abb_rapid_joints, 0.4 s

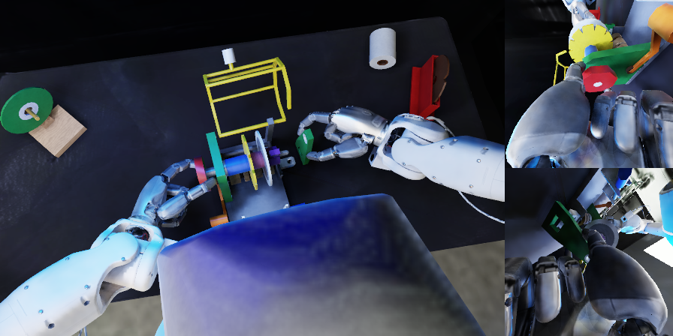R joints 74 -56 -21 87 -64 -18 28, 403 -117 83, -15 79 -59, -98 -18 1, 41, tips -50 -69 202, -49 -123 203, -26 -75 100, -5 -78 94, 13 -85 83. L joints 33 -71 16 122 -31 -35 -3, 346 112 119, 28 -92 -26, 61 38 -70, 69, tips -52 59 199, -54 142 200, -25 76 99, -4 78 94, 15 84 84. Camera 175 37 814, 25 -3 -97, -13 -99 0
T_ROB_R: MoveAbsJ [73.5,-55.7,-21.4,86.6,-64.0,-17.7,28.4], vmax, fine, tool0;
T_ROB_R: g_MoveTo 40.5;
T_ROB_R: Set_thumb [-50.5,-69.5,202.5];
T_ROB_R: Set_index [-48.6,-122.9,202.7];
T_ROB_R: Set_middle [-25.7,-75.4,100.1];
T_ROB_R: Set_ring [-4.7,-78.0,93.8];
T_ROB_R: Set_little [13.4,-84.8,83.3];
T_ROB_L: MoveAbsJ [33.3,-71.4,15.6,122.2,-30.7,-34.9,-3.1], vmax, fine, tool0;
T_ROB_L: g_MoveTo 68.6;
T_ROB_L: Set_thumb [-52.3,58.9,199.1];
T_ROB_L: Set_index [-54.1,142.1,199.8];
T_ROB_L: Set_middle [-24.6,76.4,99.2];
T_ROB_L: Set_ring [-4.3,78.5,94.1];
T_ROB_L: Set_little [14.8,84.1,84.0];

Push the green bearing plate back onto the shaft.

T_ROB_R: MoveAbsJ [68.6,-58.5,-18.2,90.8,-66.2,-21.6,26.0], vmax, fine, tool0;
T_ROB_R: g_MoveTo 0.0;
T_ROB_R: Set_index [-48.5,-122.5,202.7];
T_ROB_L: g_MoveTo 58.5;
T_ROB_L: Set_thumb [-52.3,58.7,199.1];
T_ROB_L: Set_index [-53.9,141.7,199.8];
